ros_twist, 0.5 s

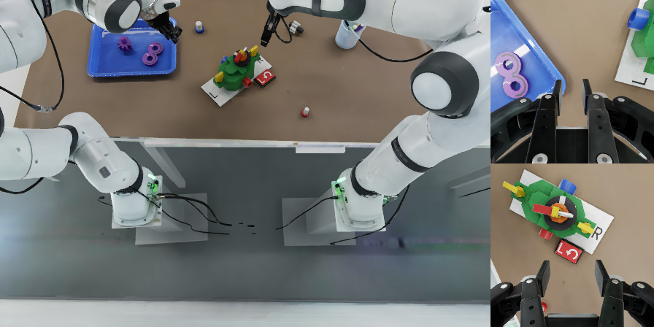R 420 -60 188, -6 21 -98, 94 -33 -12, 57. L 414 251 187, 20 -13 -97, -54 -84 0, 25. Camera -281 14 1001, 31 -1 -95, 1 -100 1

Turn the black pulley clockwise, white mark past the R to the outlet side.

right_twist: {linear: {x: -0.008, y: 0.044, z: -0.003}, angular: {x: -0.06, y: -0.11, z: 0.72}}
right_gripper: {position: 0.058}
left_twist: {linear: {x: 0.000, y: 0.000, z: 0.002}, angular: {x: 0.00, y: 0.00, z: 0.00}}
left_gripper: {position: 0.025}
